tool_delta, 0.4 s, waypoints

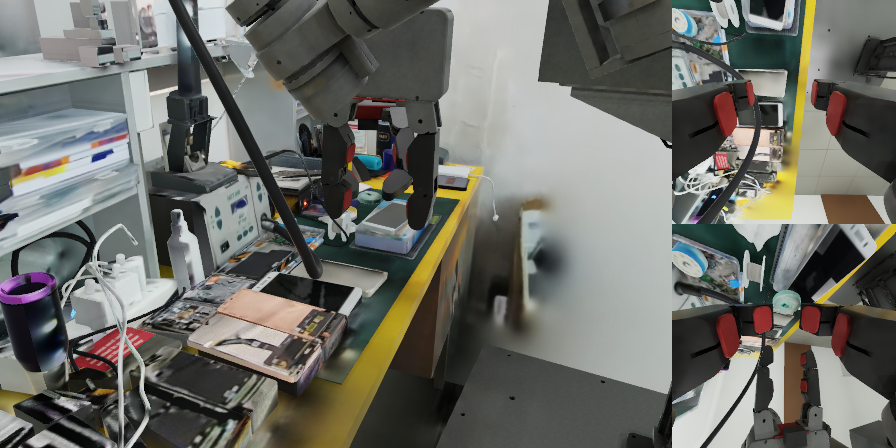R 55 338 914, -3 74 -68, 100 0 -5, 10. L 65 306 763, 1 100 0, 92 -1 -40, 106. Camera 438, 0 39 92, 100 0 0

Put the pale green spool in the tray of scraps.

R523425493525499526491 L502502500500500500499
